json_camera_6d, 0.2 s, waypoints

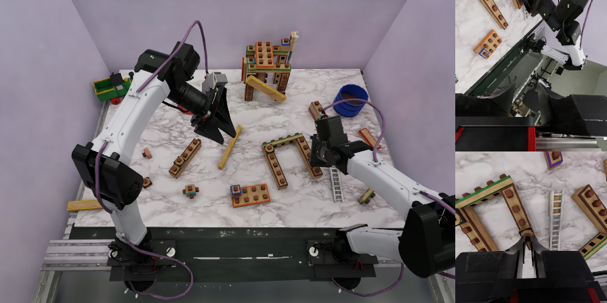R 299 26 870, 9 -8 99, 99 7 -8, 13. L -4 -43 650, 80 46 40, 56 -29 -78, 50. Camera 848, 0 -48 -88
{"right": {"position": [0.299, 0.026, 0.870], "rotation": [0.061, -0.994, -0.090, 0.994, 0.068, -0.081], "gripper": 0.013}, "left": {"position": [-0.004, -0.043, 0.650], "rotation": [0.242, -0.840, 0.485, 0.556, -0.290, -0.779], "gripper": 0.050}}

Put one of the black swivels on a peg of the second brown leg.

{"right": {"position": [0.304, 0.034, 0.870], "rotation": [0.286, -0.954, -0.089, 0.932, 0.298, -0.207], "gripper": 0.000}, "left": {"position": [-0.004, -0.043, 0.650], "rotation": [0.242, -0.841, 0.484, 0.555, -0.289, -0.780], "gripper": 0.050}}
